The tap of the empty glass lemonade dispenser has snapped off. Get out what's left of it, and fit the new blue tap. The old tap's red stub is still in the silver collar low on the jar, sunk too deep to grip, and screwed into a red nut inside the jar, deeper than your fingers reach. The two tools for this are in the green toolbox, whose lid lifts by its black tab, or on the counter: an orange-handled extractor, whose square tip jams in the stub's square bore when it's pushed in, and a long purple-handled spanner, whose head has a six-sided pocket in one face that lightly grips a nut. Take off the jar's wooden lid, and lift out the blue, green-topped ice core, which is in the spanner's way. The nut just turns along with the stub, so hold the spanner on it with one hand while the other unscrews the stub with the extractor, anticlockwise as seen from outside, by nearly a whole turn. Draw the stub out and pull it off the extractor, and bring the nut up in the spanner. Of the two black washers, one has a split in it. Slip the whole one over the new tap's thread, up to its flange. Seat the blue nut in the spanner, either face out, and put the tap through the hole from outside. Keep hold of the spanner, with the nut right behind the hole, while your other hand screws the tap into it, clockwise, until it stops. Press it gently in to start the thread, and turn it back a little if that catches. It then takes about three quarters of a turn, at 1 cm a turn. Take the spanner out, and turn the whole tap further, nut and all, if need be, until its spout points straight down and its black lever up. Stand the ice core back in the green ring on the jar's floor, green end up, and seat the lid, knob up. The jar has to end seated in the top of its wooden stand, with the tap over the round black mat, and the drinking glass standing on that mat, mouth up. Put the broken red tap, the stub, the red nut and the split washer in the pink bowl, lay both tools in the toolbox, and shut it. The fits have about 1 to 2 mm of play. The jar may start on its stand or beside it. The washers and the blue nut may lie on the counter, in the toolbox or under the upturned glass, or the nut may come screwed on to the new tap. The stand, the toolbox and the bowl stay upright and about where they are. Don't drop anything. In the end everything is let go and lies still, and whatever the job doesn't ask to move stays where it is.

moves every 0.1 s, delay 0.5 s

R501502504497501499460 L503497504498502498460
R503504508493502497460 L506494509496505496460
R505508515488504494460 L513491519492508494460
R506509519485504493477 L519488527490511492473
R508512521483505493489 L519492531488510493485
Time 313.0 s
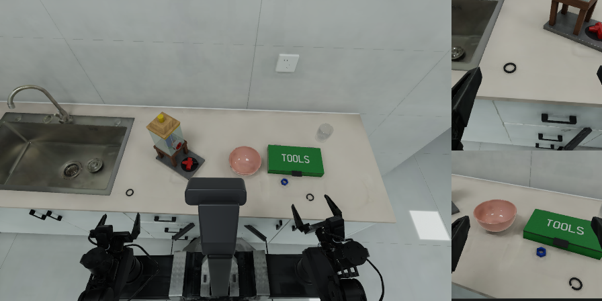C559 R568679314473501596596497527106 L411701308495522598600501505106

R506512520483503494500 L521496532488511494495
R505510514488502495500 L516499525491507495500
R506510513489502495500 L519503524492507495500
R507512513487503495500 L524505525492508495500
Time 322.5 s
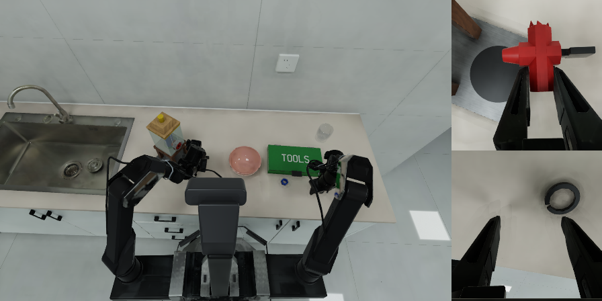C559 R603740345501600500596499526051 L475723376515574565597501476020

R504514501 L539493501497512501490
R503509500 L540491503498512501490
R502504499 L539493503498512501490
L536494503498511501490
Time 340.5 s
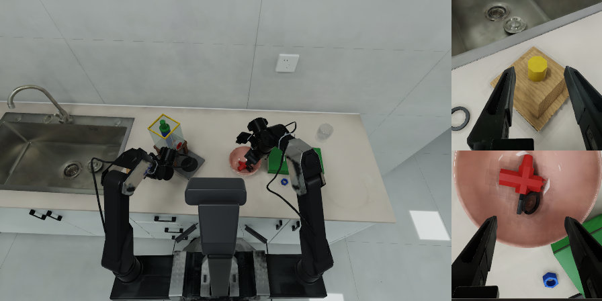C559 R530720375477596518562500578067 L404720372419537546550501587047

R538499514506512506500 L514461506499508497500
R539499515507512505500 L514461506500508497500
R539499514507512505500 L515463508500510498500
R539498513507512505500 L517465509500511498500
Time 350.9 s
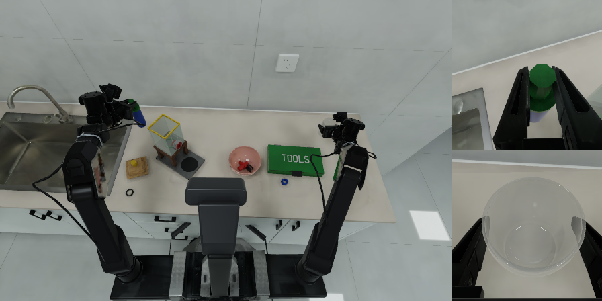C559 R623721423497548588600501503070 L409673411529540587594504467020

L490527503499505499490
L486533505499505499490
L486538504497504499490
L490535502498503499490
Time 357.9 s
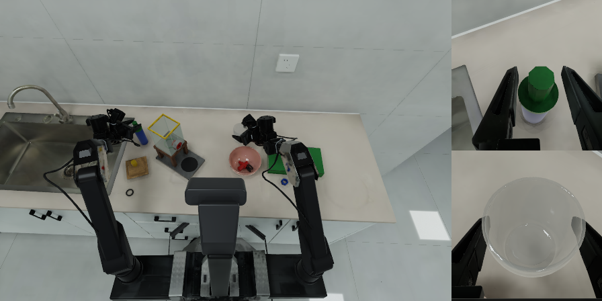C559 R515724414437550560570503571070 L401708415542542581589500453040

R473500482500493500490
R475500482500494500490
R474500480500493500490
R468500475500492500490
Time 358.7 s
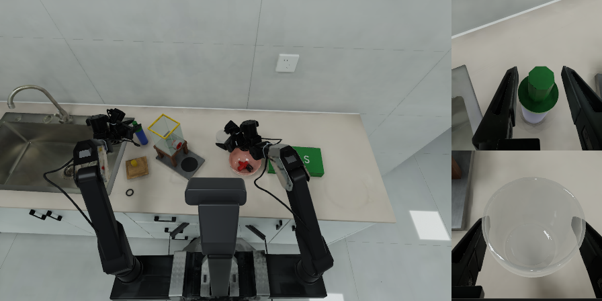C559 R495723403428549550558502582070 L401708415542542581589500453040

R476500479500493500490
R479500479500494500490
R477499477500493500490
R472498471500492500490
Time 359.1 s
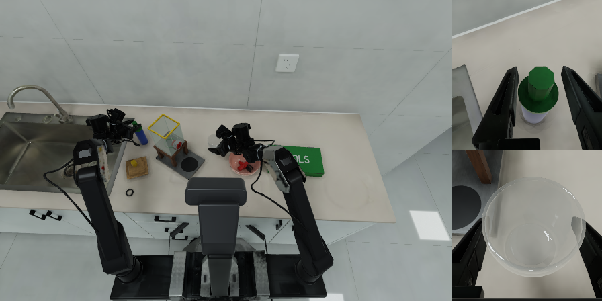C559 R485722396425549544551502586070 L401708415542542581589500453040

R478499477500493500490
R482501482500495500490
R484502485500496500490
R483502485500495500490
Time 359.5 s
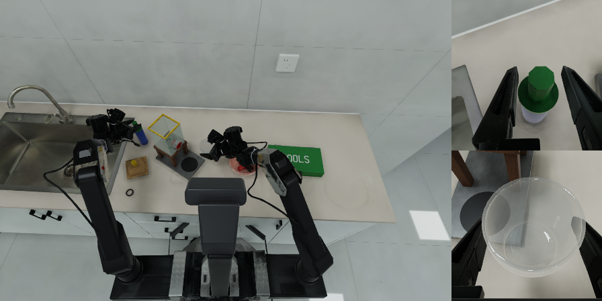C559 R476721389421549538544502590070 L401708415542542581589500453040

R483501485500495500490
R487504492500497500490
R490506498
R491508500
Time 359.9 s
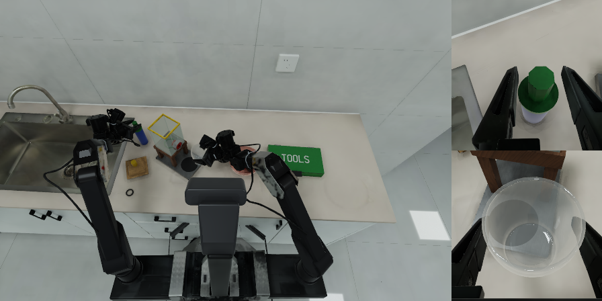C559 R469721381419548532537501593070 L401708415542542581589500453040

R491507499
R491506498
R491505499
R492505499
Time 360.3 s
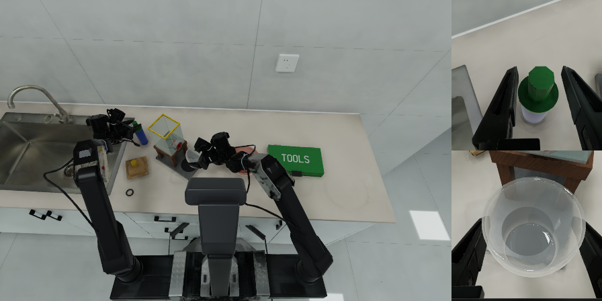C559 R463721378417548529533501594070 L401708415542542581589500453040

R495504498
R497503497
R498501497
R498501497
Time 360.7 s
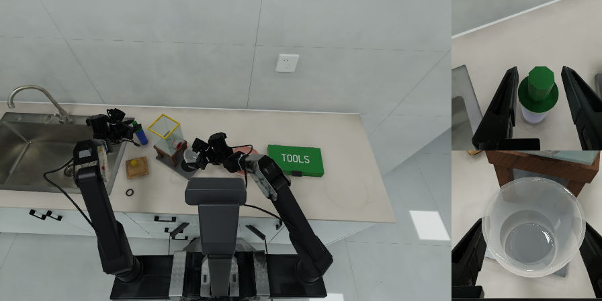C559 R461723379417548529533501594070 L401708415542542581589500453040

R498501497
R498501497
R498501498
R499501498
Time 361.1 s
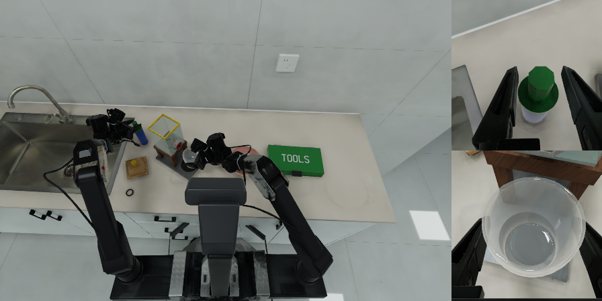C559 R460724379417548529533501594070 L401708415542542581588500453040

hold
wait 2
R497501501501499500490
R495503502
R495503503502499500490
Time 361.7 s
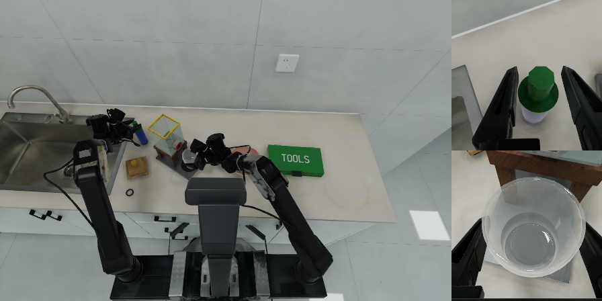C559 R460724379417548528533501594070 L401708415542542581589500453040

R496505502
R497506502
R498504502
R499504501
R500505501
R501507501
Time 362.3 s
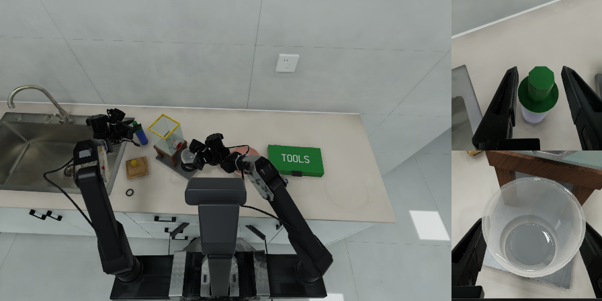C559 R458725379417548528532500595070 L401708415542542581589500453040

R501510501
R502511501
R502508502
R502508501
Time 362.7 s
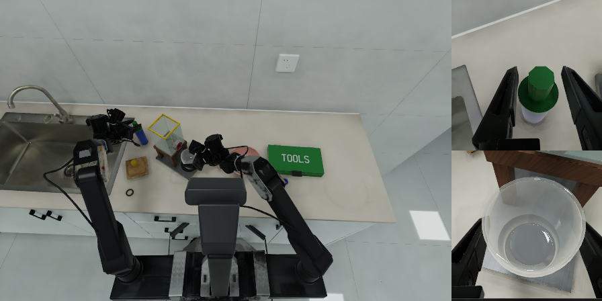C559 R457727380417548528532499595070 L401708415542542581589500453040

R502511501
R502511501
R503513501
R503515500
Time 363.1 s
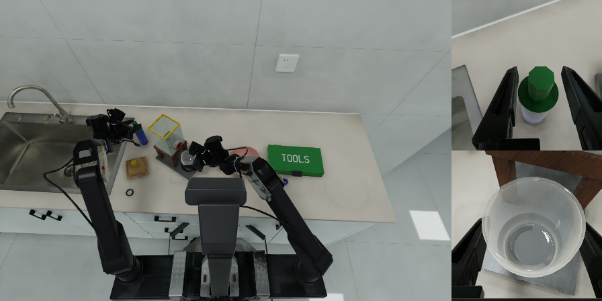C559 R457729379416547528531499595070 L401708415542542581588500453040

R503514500
R504513500
R504513500498501498490
R504513500498501497490
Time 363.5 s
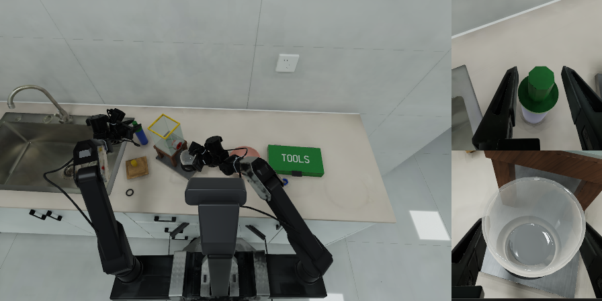C559 R456729380416545529531498595070 L401708415542542581588500453040

R504513500498500497490
R504513499498500498490
R504512500
R503510500
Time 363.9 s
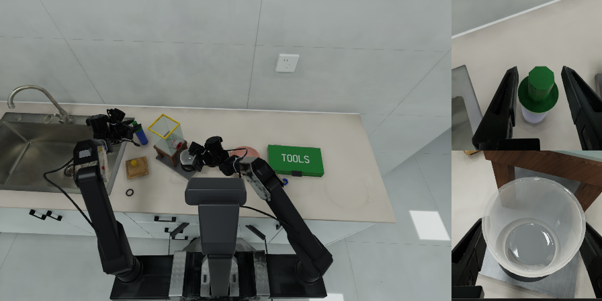C559 R456729380415544529531498595070 L401708415542542581588500453040

R500500500500500500490
hold
hold
hold
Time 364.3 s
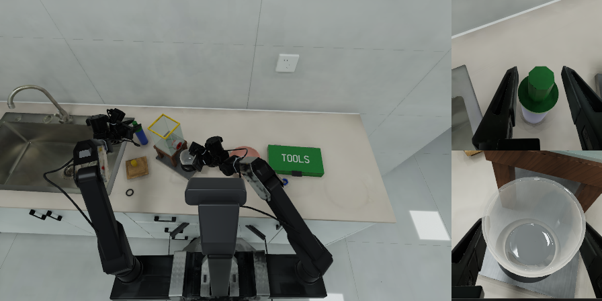C559 R456729380414543529531498595070 L401708415542542581588500453040

R500501500500500500527
R500501500500500500527
R500500500500500500523
R499493501501500501505
R499492501
R499492501
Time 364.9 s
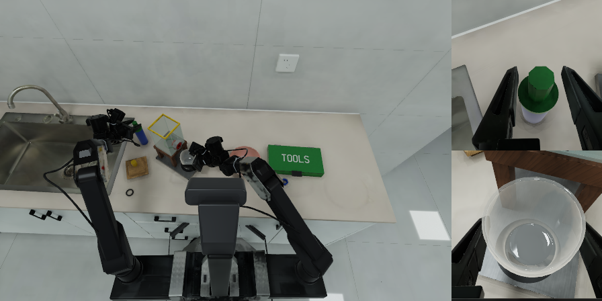C559 R456729380415543529531498595072 L401708415542542581588500453040

R499494501
R507491498
R516486495
R526480493
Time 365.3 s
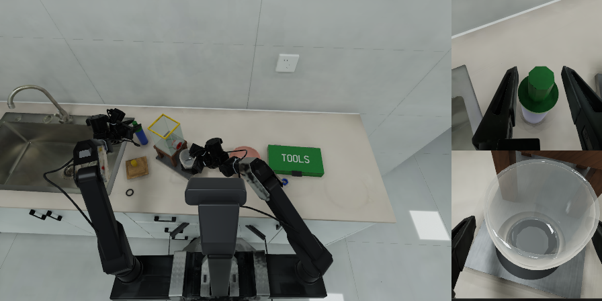C559 R456732380415545528531499595096 L401708415542542581588500453040

R532477493
R528481494
R530487494500503499460
R534491493500504499460
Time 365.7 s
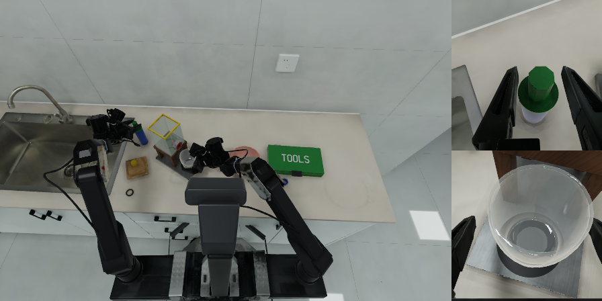C559 R458730379415545528531499595096 L401708415542542581588500453040

R538494492499505498460
R539494494499505498460
R539493493499505498460
R540494493499505498470
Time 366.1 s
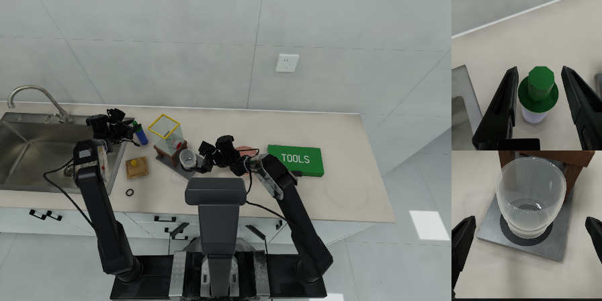C559 R468723377415545529532498595089 L401708415542542581588500453040

R526496495499504499486
R526496496499504499500
R531495494499504499500
R539496493498505498500
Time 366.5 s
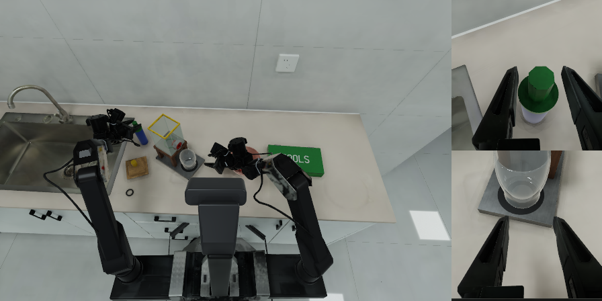C559 R484720373419548534538498593020 L401708415542542581588500453040

R526496496500504499500
R525495496500504499500
R531496494499504499500
R539497493498505498500
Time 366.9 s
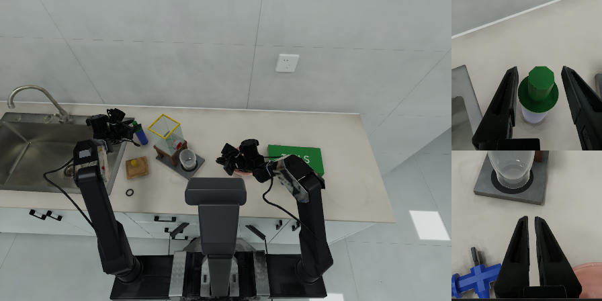C559 R493719372421549537542498591003 L401708415542542581588500453040

R526496496499504499500
R526497497499504499500
R531499496499504499500
R540500496498505498500
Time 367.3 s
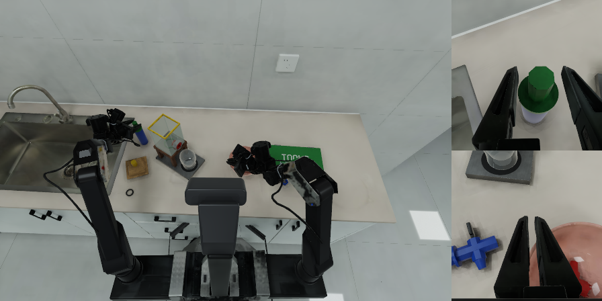C559 R505717370424550542547498588003 L401708415542542581588500453040

R526499497499503499500
R526501496499504499500
R531503493499504499500
R540505493498506498500
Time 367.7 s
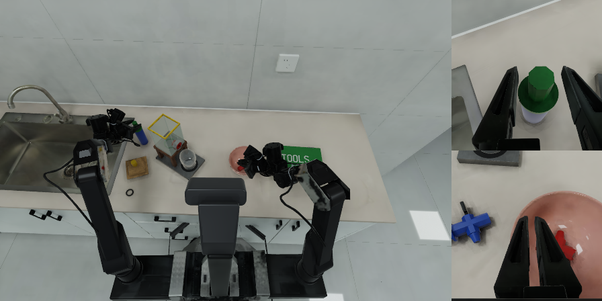C559 R516716368428552545552498585003 L401708415542542581588500453040

R526502496499504499500
R524505494499504499500
R529507492499505499500
R538510490498506499500
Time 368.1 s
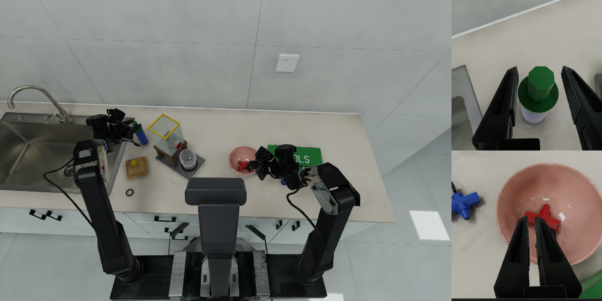C559 R528716366431554548556499583003 L401708415542542581588500453040

R525506494499504500500
R525508495499505500500
R529509494499505500500
R537513493498506500500
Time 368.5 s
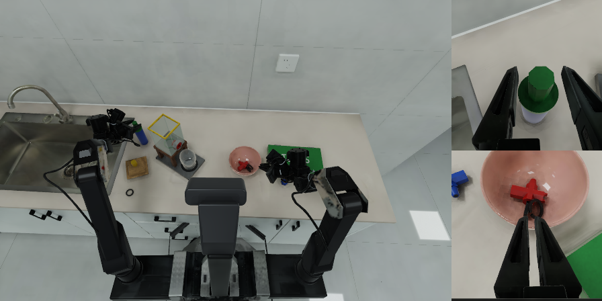C559 R539718364434556550560499580003 L401708415542542581588500453040

R525509496499504500500
R525509496499505500500
R530511494499505501500
R538514493499507501500
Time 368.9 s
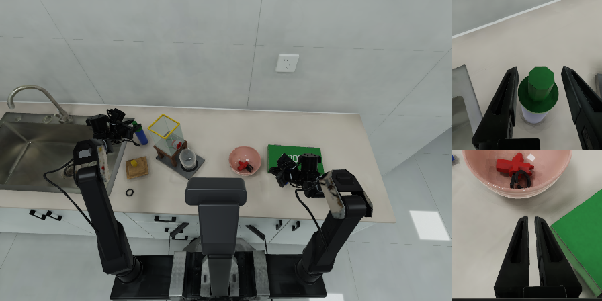C559 R552722361438557554566500575003 L401708415542542581588500453040

R525511495499505500500
R524510495499505501500
R529510495500505502500
R536514494499508501500
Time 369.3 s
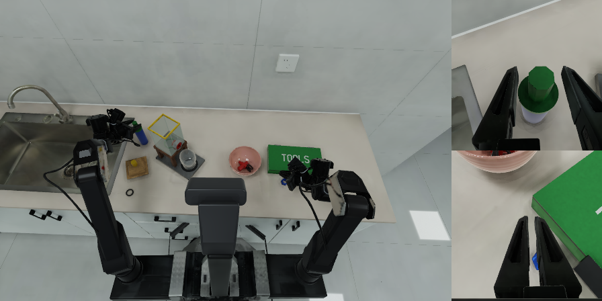C559 R561724359441557557569499572003 L401708415542542581588500453040

R525511495499506501500
R519509495500504501500
R518507496500504501500
R518508496499504501500
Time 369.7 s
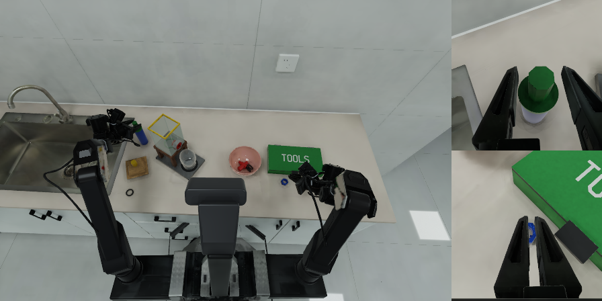C559 R572727357444556561573499568003 L401708415542542581588500453040

R514506497500503501500
R511505498
R509504498500502501500
R508504498
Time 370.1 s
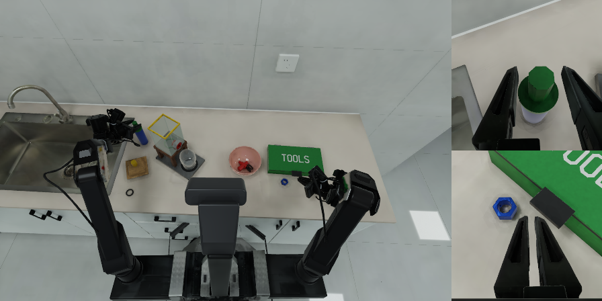C559 R581730356448555565578500563003 L401708415542542581588500453040

R508504498500502501500
R508504499
R508503499500502501500
R505502499
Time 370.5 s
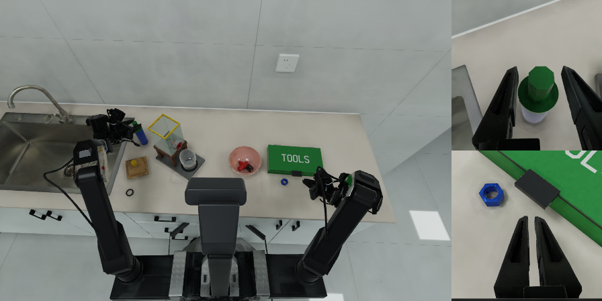C559 R587732355450554567580500560003 L401708415542542581588500453040

R502502499
hold
hold
hold
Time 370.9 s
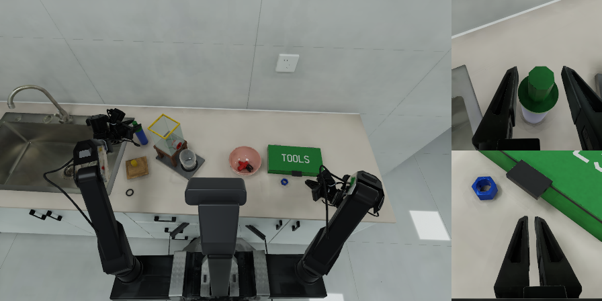C559 R589733354451554568581500558003 L401708415542542581588500453040

hold
R496506505
R491512510
R484518514
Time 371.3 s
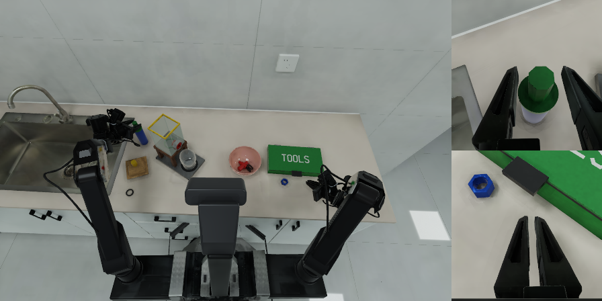C559 R590733354451553569582500558003 L401708415542542581588500453040

R482521516
R483518517
R484516517
R488500512
R492487507
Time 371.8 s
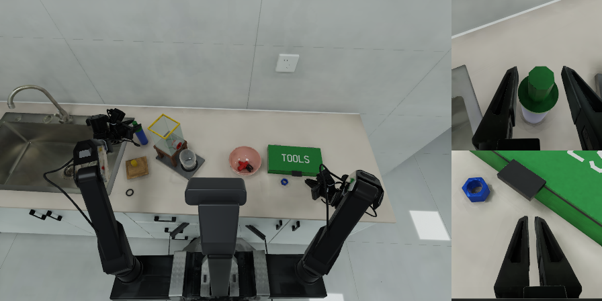C559 R589736357452553570582499557003 L401708415542542581588500453040

R496475506
R497471506
R497464510503499499500
R496458513503499499500
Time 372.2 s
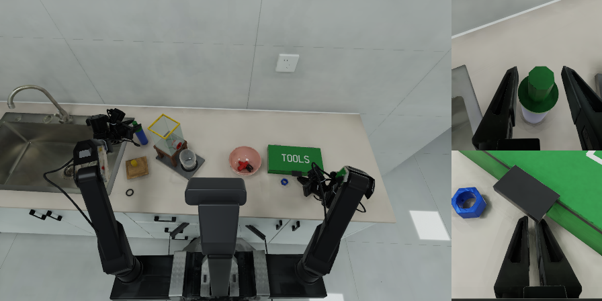C559 R584742362451553569582501557003 L401708415542542581588500453040

R496454519504499499500
R496453523504499499500
R497456526504499499500
R497458529504498499500
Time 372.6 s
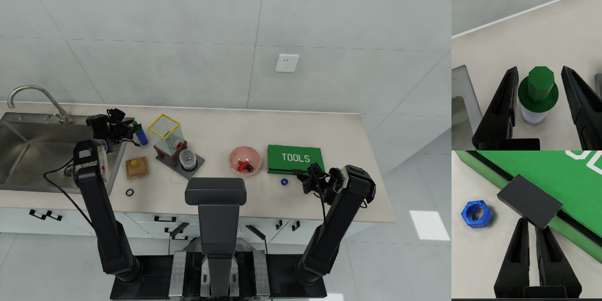C559 R583735363451556567582504556003 L401708415542542581588500453040

R498462532503498499500
R499465534
R499470536
R499475537
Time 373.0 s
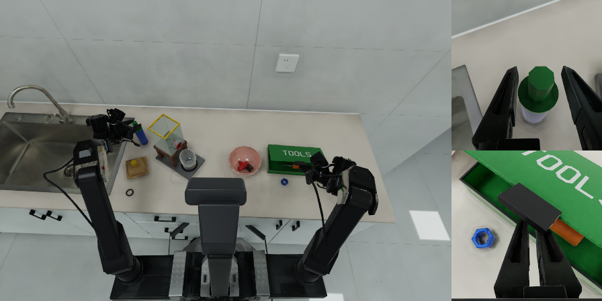C559 R582720370452555568583503556003 L401708415542542581588500453040

R499484527
R499488528
R499490530
R499491528
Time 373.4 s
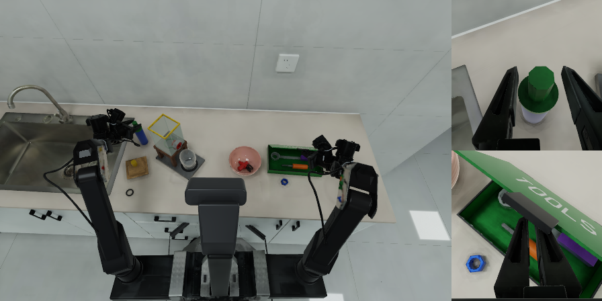C559 R583708381451554568582502558003 L401708415542542581588500453040

R499494524
R499497521
R499497520
R499498516
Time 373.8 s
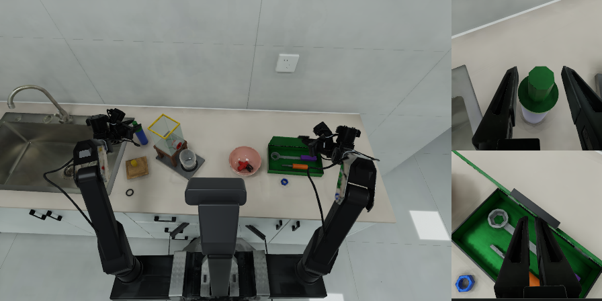C559 R583704391451554568582502558002 L401708415542542581588500453040

R498498514
R498498509
R498498508
R498499508
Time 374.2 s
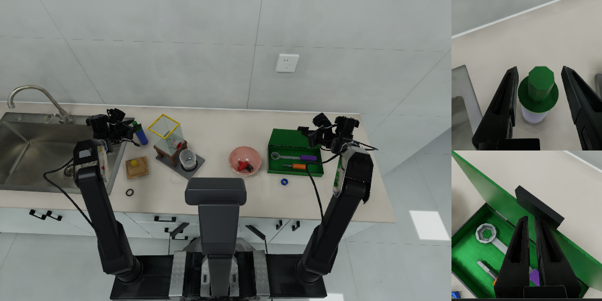C559 R584702399451554568581501558002 L401708415542542581588500453040

R498499509
R498499509
R498499508
R498499506
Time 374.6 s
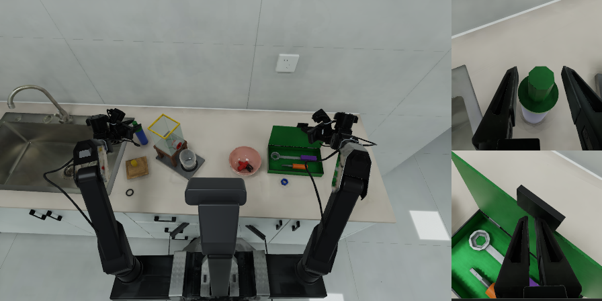C559 R584702403451554568581501558002 L401708415542542581588500453040

R498499503
R498499502
R498499501
R497499501
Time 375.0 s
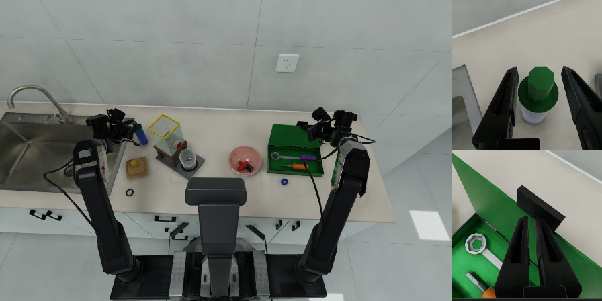C559 R584702406451554568581501558002 L401708415542542581588500453040

R497499501
R498499501
hold
hold
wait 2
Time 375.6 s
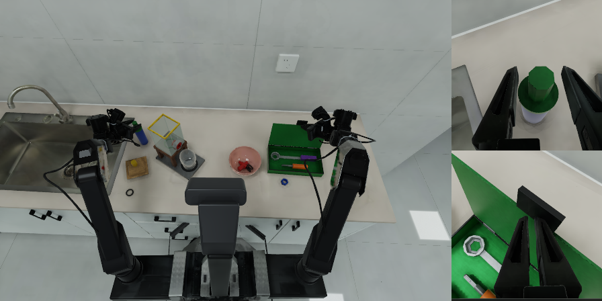C559 R584702407451554569581501558002 L401708415542542581588500453040

R500500490
R500499481
R500506471497498494540
R501511467496496489540
R501515472494493487527
R501518480493492486508
R501517486493491486500
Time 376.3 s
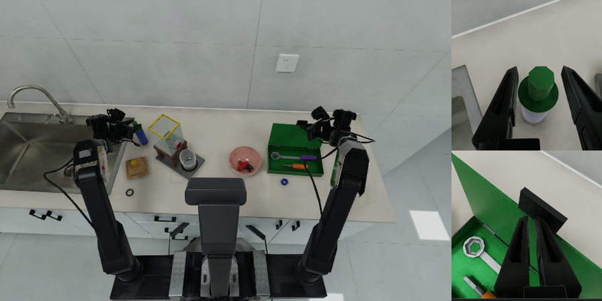C559 R584702406451553569581500558002 L401708415542542581588500453040

R500517487493490487500
R499517487492489488500
R500517488492488488500
R500516489492487489500
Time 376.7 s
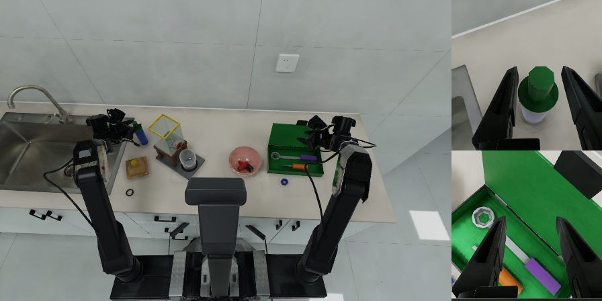C559 R583707395454564562576492564041 L401708415542542581588500453040

R500516489492487490500
R500516489492487491500
R500516488492486491500
R500516489492486491500
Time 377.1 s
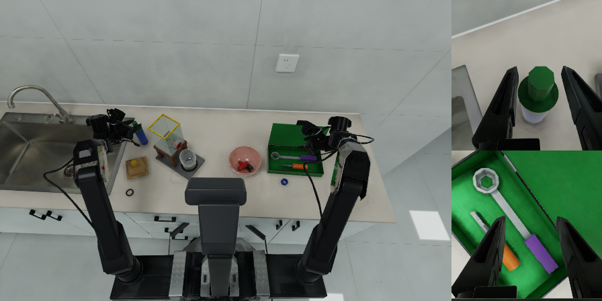C559 R584713390460578548564486576042 L401708415542542581588500453040

R499515489492486492500
R499510494495491496500
R500509495495492497500
R501508493495491496500
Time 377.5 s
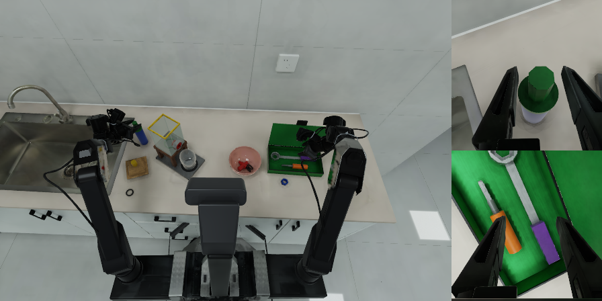C559 R584719385465588532546486588042 L401708415542542581588500453040

R500509493495491496500
R499506496497494498500
R499505497497495499500
R500505495496493498500
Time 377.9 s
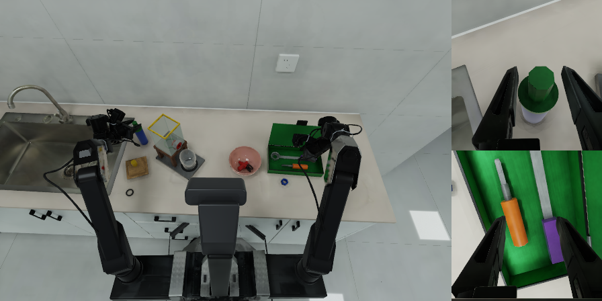C559 R584724381469594518529491595042 L401708415542542581588500453040

R500507495496492497500
R500508495496492498500
R500506496497494499500
R500503498
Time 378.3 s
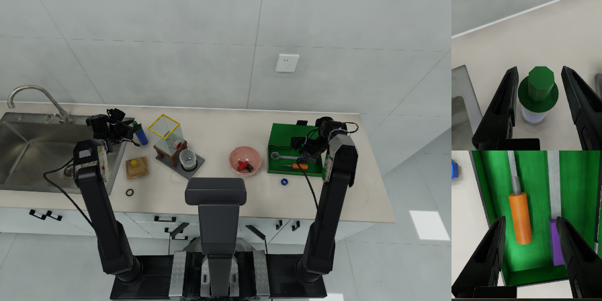C559 R584727379472595511521495598042 L401708415542542581588500453040

hold
hold
hold
hold
